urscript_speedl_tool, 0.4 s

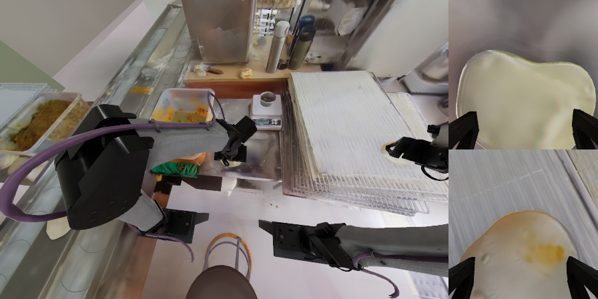R 602 442 187, 27 82 51, 88 1 -47, 77. L -5 521 223, 2 98 19, 100 0 -10, 76. Camera 516, -6 90 44, 100 7 0

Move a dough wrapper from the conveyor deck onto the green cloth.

speedl(in_tool([0.002, 0.000, -0.001, 0.00, 0.01, -0.01]), a=5) # right
rq_move(40) # right
speedl(in_tool([-0.005, 0.001, 0.025, 0.00, 0.00, 0.00]), a=5) # left
rq_move(43) # left
